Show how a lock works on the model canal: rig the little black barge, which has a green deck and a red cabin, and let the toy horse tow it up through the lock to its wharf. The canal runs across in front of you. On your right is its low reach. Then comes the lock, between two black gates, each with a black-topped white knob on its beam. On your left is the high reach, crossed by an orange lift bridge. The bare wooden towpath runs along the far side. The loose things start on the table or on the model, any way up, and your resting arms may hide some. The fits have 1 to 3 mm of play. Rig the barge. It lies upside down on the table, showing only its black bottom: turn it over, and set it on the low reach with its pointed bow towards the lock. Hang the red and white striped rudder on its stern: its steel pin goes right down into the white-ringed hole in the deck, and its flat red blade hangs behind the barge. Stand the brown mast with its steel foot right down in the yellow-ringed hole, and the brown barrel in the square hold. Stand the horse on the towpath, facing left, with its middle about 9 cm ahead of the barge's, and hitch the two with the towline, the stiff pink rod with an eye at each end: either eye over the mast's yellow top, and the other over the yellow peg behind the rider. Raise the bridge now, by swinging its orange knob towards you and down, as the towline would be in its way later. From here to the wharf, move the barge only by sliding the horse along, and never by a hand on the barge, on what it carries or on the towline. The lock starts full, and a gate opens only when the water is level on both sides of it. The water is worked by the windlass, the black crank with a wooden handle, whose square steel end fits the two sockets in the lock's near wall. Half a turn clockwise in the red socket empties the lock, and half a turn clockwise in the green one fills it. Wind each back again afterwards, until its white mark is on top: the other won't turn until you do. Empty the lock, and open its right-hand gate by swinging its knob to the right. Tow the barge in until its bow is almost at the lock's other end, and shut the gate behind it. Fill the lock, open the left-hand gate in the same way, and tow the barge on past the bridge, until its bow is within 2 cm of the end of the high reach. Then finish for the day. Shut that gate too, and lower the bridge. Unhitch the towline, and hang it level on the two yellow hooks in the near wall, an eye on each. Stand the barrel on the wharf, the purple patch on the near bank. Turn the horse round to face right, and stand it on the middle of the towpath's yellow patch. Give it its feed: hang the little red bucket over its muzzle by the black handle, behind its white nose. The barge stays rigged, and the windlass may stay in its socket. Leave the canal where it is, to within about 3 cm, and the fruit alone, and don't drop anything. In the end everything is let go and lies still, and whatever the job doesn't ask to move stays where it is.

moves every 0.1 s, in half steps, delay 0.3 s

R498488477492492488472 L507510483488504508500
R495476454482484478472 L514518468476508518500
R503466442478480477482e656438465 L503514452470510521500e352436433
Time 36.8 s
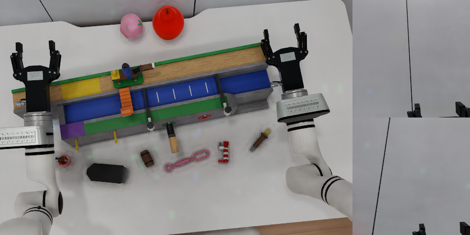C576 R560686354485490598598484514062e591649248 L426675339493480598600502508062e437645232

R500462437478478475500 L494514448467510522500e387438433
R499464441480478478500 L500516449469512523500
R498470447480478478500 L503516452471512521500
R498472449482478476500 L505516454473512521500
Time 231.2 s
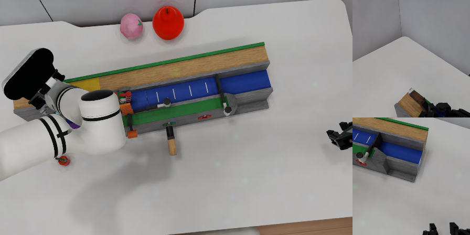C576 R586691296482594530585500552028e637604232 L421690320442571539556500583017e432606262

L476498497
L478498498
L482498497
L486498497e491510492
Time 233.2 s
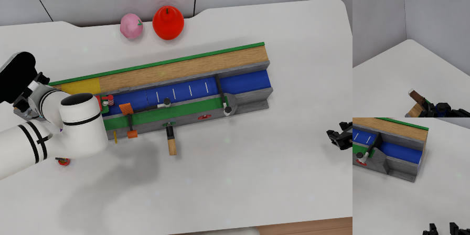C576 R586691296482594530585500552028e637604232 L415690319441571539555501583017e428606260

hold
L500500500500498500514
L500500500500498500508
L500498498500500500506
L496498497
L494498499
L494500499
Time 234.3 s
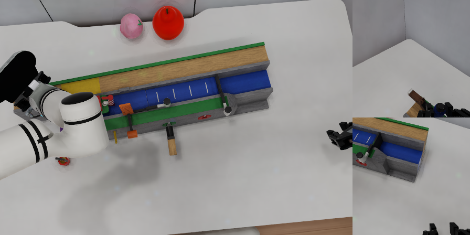C576 R586691296482594530585500552028e637604232 L416690319441571539555500584025e428606260

L553478490496504497500
L569484493495506495500
L547490497
L549494497498506498500
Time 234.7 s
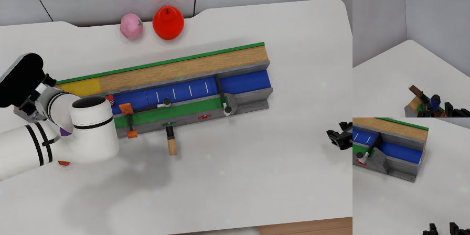C576 R586691296482594530585500552028e637604232 L423685316441572538555501584025e430604261

L562494496496506497500
L576494498495508495500
L572492498495506495500e543484519
L574490498495508495500e545482519
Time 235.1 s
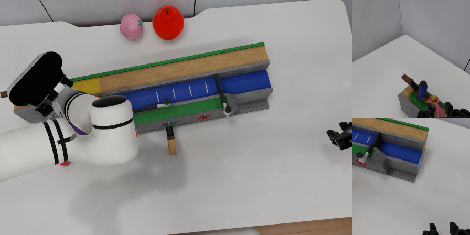C576 R586691296482594530585500552028e637604232 L435683315444574538558501581025e435603264

L578488499497508493500
L578490497497508495500
L576492496495508495500
L578492497495508495500
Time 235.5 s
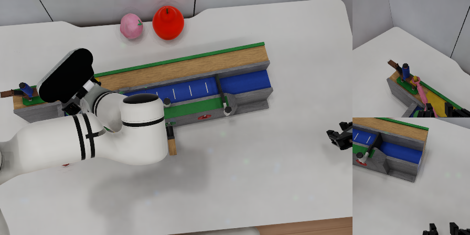C576 R586691296482594530585500552028e637604232 L447681314448577538561502579025e443601267

L576496496497508495500
L578500495497510495500
L576502494495508495500e552486504
L574508496495508495500e553488502
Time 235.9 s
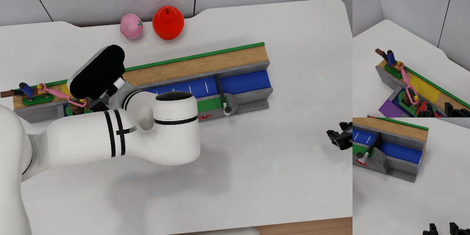C576 R586691296482594530585500552028e637604232 L464680313454580538565502576025e453600269

L578512499497510493500
L574518494495510493500
L570528495495508495500
L566536496497508495500
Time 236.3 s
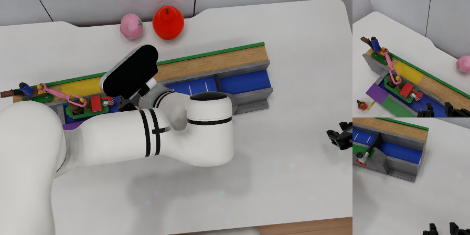C576 R586691296482594530585500552028e637604232 L478681313459583538569501573025e463600270

L558534495497508495500
L543536498497508495500
L532538502498506498500
L524534503
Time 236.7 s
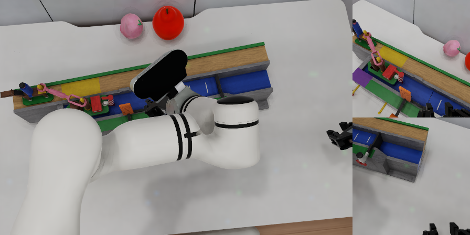C576 R586691296482594530585500552028e637604232 L491688312463585537572501569025e472603268

L513530505498502498500e515504495
L505526507e506500499
L501520506
L501514504
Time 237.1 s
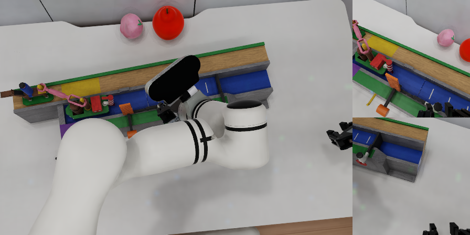C576 R586691296482594530585500552028e637604232 L495695313466586537574501567025e476606267

L499514504
L497512506
L497514506
L497514506
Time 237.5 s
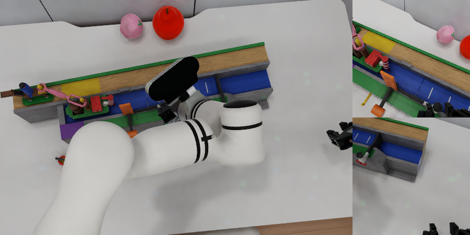C576 R586691296482594530585500552028e637604232 L495698314466587537574500567025e477607266

L497512504
L498506502500502500488
L500502500500502500488e502492502
L500500500500502500493e502490502
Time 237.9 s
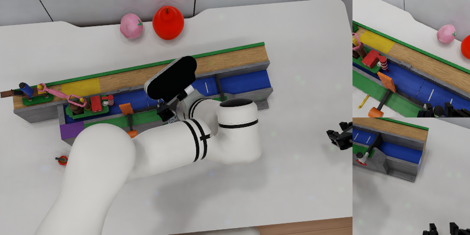C576 R586691296482594530585500552028e637604232 L494700315466587537574500567025e477608266

hold
hold
hold
hold
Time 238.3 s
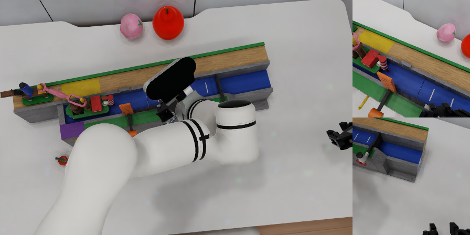C576 R586691296482594530585500552028e637604232 L494701315467587537574501567016e477607266

hold
hold
hold
L501500494
L503500486
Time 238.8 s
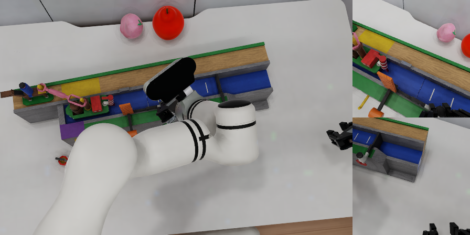C576 R586691296482594530585500552028e637604232 L494701315467587537575501566016e477607266

L501500484
L501500484
L499500484
L497500483
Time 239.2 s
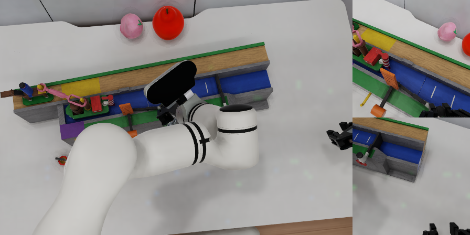C576 R586691296482594530585500552028e637604232 L494701312466587537575501567016e476607266

L495500485
L495500485
L493500484
L491500482
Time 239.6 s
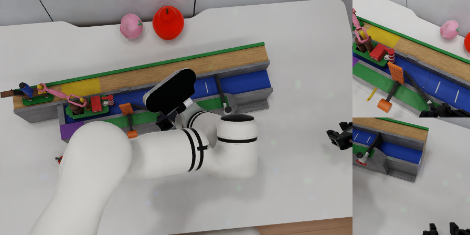C576 R586691296482594530585500552028e637604232 L493701309467587537575500566016e475607267

L489500484
L489502484
L487502485
L485502485
